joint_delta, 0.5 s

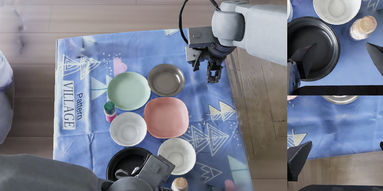R joints 40 69 -112 67 54 -23 -38, 627 -188 128, 20 1 -98, 98 -3 20, 98. L joints -15 -59 84 -130 -117 17 -65, 291 -9 129, 31 -25 -92, -64 -76 0, 76. Camera 111 45 1035, 43 -3 -90, -8 -100 0

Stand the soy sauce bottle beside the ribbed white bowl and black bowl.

L441601516491443608562522
